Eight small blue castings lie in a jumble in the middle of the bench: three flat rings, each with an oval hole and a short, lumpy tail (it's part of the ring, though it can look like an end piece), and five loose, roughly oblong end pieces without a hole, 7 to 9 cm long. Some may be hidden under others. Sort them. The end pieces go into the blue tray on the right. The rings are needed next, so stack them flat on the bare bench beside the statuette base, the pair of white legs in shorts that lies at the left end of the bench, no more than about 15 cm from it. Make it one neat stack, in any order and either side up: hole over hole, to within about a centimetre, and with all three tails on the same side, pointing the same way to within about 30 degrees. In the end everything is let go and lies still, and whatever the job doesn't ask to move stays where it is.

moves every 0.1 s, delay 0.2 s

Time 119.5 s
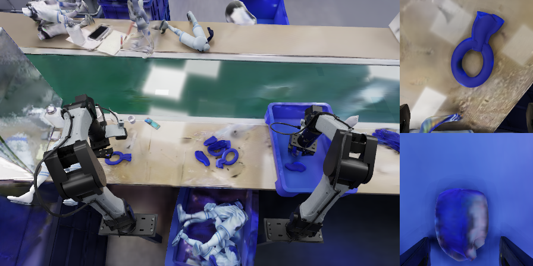C561 R609728349498600492594499465058 L408706347499600500537500407097

R504439514508500498500
R503434513509500498500
R503433513509500498500
R503434512509500498500
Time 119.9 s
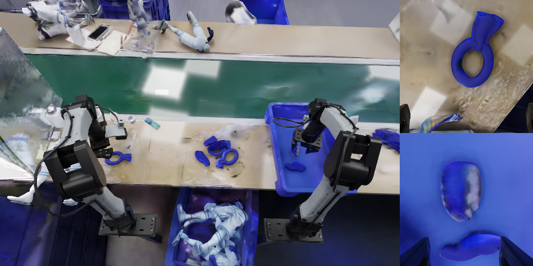C561 R610714350498600490594499466058 L408706347499600500537500407097

R503452510509500498500
R502469509508500498500
R501480505506500498500
R500483504505500499500
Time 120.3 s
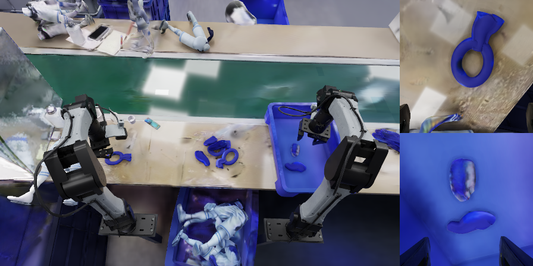C561 R610702352499600494594499465058 L408706347499600500537500407097

R501483505505500499500
R501483505505500499500
R500486504505500499500
R500490502504500499500
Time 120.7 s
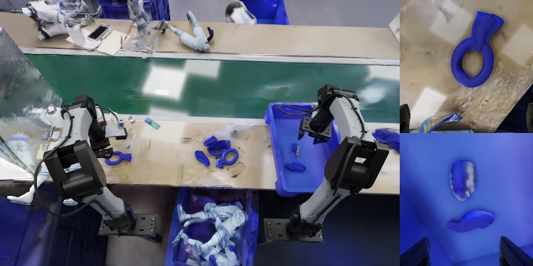C561 R611700353499600495594499465058 L408706347499600500537500407097

R500494501
R499498500
hold
hold
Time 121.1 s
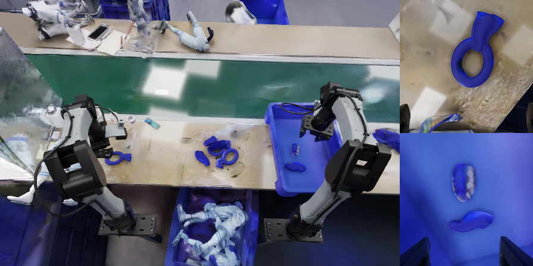C561 R611697353500600498594499465058 L408706347499600500537500407097

R485500502499503500500
R470499504499506500500
R468498504500508500500
R463498505500510501500
R461499504499513501500
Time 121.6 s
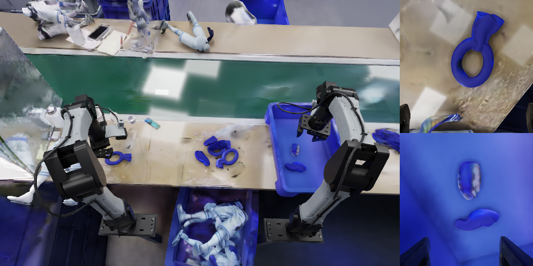C561 R605697354500600498593499463058 L408706347499600500537500407097

R456500505499514501500
R465500506499512501500
R465502505499513501500
R462504506498513501500
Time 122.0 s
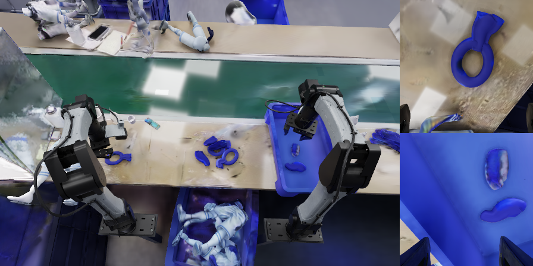C561 R592696355500600498590499455058 L408706347499600500537500407097

R455506506497514501500
R464507505496512501500
R465511505495513501500
R462513505495513501500
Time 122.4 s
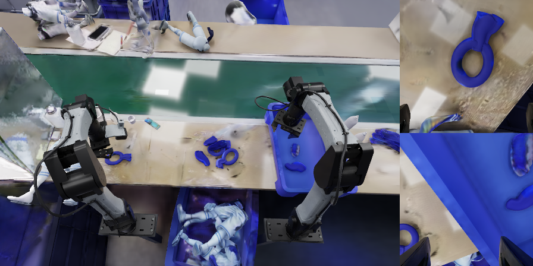C561 R581693356499600500585501447058 L408706347499600500537500407097

R454513506495514501500
R463513503495512501500
R464513504494513501500
R462514504494513500500
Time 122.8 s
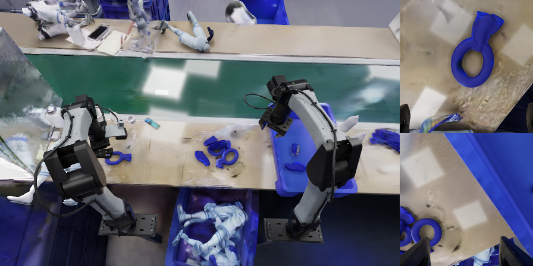C561 R568694357498600499579501439058 L408706347499600500537500407097

R455515506495513500500
R463515503495511500500
R464516503494512500500
R462516503494513499500
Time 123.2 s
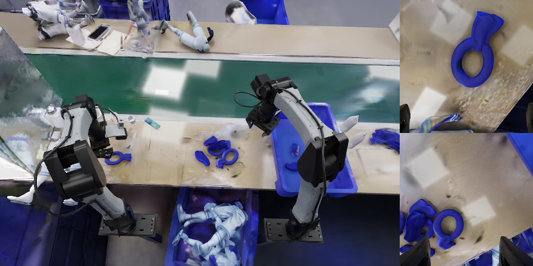C561 R556694359497600498573501432058 L408706347499600500537500407097

R455519505494514499500
R464519502494511499500
R465520502495512499500
R462521502495513499500
